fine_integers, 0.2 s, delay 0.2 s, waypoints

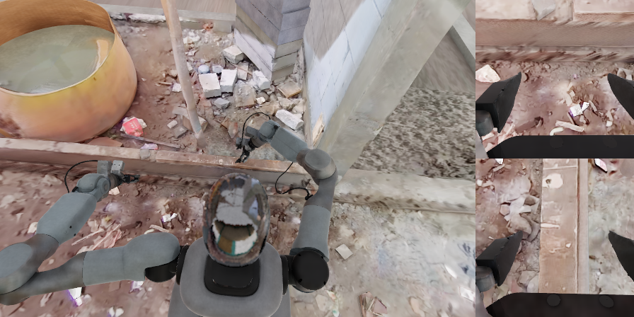R 617 42 382, 0 53 -85, 100 1 1, 87. L 400 548 463, 57 1 -82, 1 -100 0, 88. Camera -102 -3 1540, 52 3 -85, 9 -100 2
61711,4220,38212,-19022,-19152,-5471,8703,39986,54765,46322,-29947,-108,-9382,8758

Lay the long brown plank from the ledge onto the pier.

61492,5151,33313,-19060,-19180,-5419,8778,40012,54758,46342,-29935,-135,-9381,8758
